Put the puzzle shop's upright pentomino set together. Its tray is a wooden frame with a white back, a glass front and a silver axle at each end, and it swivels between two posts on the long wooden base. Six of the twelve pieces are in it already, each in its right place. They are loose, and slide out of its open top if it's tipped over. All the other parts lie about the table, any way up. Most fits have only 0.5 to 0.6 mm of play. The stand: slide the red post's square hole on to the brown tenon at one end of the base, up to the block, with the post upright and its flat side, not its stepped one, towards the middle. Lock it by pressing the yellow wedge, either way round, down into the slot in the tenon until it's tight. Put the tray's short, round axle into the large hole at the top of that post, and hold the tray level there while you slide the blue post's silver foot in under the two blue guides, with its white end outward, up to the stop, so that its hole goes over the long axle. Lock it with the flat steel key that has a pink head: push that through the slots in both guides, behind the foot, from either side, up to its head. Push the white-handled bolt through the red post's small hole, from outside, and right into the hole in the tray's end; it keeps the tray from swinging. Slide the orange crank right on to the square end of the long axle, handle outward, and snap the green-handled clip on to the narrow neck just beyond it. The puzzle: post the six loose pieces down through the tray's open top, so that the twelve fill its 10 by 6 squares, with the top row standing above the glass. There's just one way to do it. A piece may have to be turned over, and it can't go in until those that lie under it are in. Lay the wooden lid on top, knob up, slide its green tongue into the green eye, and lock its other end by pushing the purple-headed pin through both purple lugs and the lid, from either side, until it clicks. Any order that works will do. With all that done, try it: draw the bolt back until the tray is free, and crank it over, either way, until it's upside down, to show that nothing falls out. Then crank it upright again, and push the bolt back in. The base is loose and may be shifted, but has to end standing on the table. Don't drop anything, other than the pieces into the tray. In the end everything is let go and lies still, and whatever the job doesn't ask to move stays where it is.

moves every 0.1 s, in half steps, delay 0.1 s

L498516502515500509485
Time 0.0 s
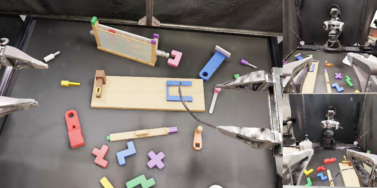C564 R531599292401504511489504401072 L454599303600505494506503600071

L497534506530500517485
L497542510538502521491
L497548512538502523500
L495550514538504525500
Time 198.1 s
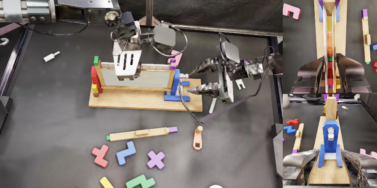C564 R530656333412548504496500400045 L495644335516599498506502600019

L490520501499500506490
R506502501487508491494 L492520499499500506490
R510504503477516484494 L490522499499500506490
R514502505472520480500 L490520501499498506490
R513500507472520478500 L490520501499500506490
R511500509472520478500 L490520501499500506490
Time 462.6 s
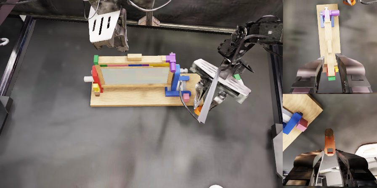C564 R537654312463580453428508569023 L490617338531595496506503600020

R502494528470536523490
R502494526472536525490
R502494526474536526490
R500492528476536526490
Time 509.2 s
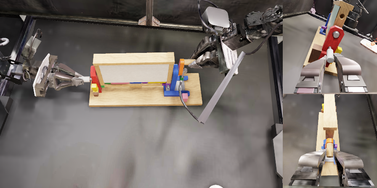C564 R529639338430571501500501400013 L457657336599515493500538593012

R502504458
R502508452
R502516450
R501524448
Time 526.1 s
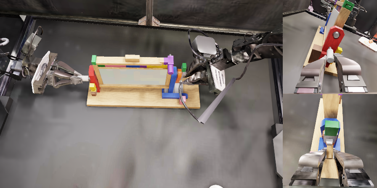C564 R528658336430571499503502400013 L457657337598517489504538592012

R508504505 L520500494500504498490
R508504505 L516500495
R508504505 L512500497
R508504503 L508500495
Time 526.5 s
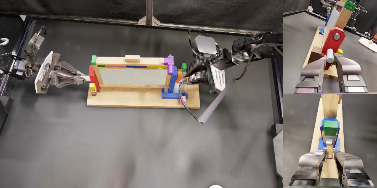C564 R528658336430571499502502400013 L459657337598517489504538592012

R508504503 L508500495
R508504503 L505500494
R508504503 L506500495
R508504503 L506498495
R508504503 L504498496
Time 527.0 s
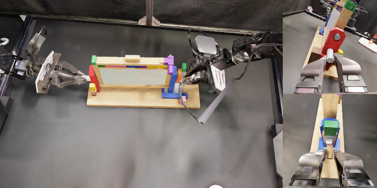C564 R528658336430571499502502400013 L459657337598516489505538592012

R508504503 L502500496
R508504503 L502500496
R508508495500498498523 L500500496500502500522
R505514488500494498523 L500500500500500500522
R503510488498496498517 L498500502500498500518
R494502482 L495504508
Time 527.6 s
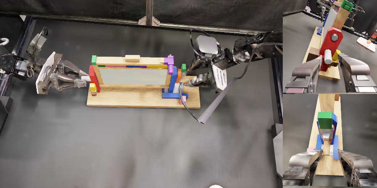C564 R530660337431572500502502400033 L460657336598515486507538592032

R493498485 L495506510
R493498485 L495504508
R513476483 L467500513
R531452485 L441494515
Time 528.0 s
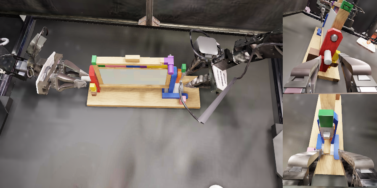C564 R530660336431573498503501400034 L459657336598515486507538592033

R543436492 L425490519
R538448503 L441490511
R538426499 L438462503
R544398498 L430432500
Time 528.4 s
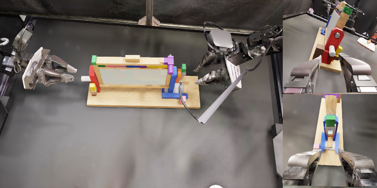C564 R537651335431572498503499400034 L449654339598515487506538592033

R530418497 L444448503
R512454505506498501500 L470480499
R498482504 L491500489
R495486506 L495504490
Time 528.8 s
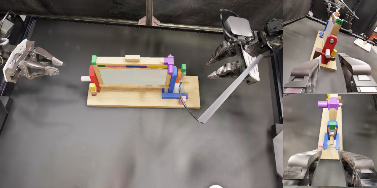C564 R542642334431573497503500400034 L443647340598515488506537593033

R495484506 L496504496
R493486507 L496504496
R496490504 L496502496
R496492502
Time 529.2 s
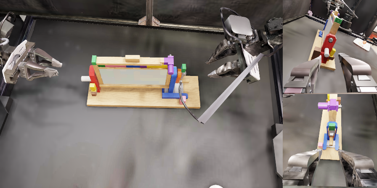C564 R542641335431572498504501400034 L442647339598516488506537593033

R498494502
hold
hold
hold
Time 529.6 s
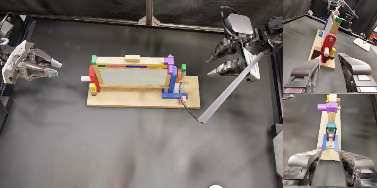C564 R541640335431572498504501400034 L442647339598516488505538592033

hold
hold
hold
hold
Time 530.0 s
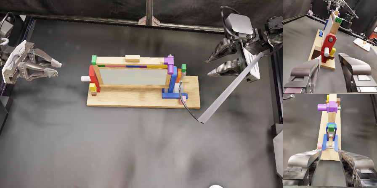C564 R541640335431572498504501400034 L442647339598516488505538592033

hold
hold
hold
hold
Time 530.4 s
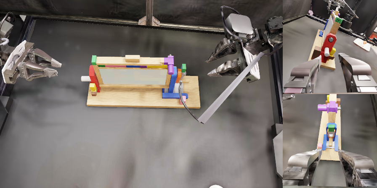C564 R541640335431572498504501400034 L442647339598516488505538592033

hold
hold
hold
hold
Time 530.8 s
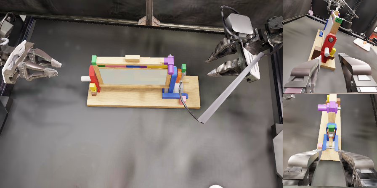C564 R541640335431572498504501400034 L442647339598516488505538592033

done
